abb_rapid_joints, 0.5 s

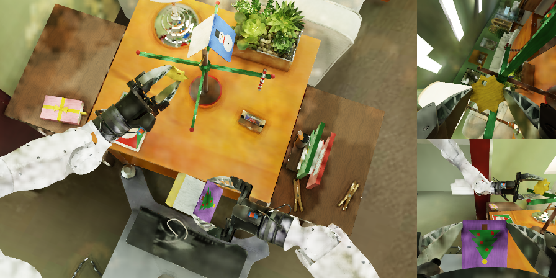R joints -4 -33 -48 -97 61 -37 31, 312 -15 225, 0 96 -29, 100 0 -1, 95. L joints 57 -32 -11 -85 12 -10 45, 555 184 274, 87 -47 10, -8 -35 -93, 60. Camera 224 -60 1336, 20 9 -98, 39 -92 0
T_ROB_R: MoveAbsJ [-4.3,-33.4,-47.8,-97.4,61.4,-36.9,30.9], vmax, fine, tool0;
T_ROB_R: g_MoveTo 95.2;
T_ROB_L: MoveAbsJ [56.6,-31.8,-10.6,-84.5,12.0,-9.6,45.1], vmax, fine, tool0;
T_ROB_L: g_MoveTo 59.5;

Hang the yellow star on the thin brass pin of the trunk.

T_ROB_R: g_MoveTo 54.5;
T_ROB_L: MoveAbsJ [56.2,-27.0,-10.8,-92.7,14.5,-4.6,44.8], vmax, fine, tool0;
T_ROB_L: g_MoveTo 18.6;
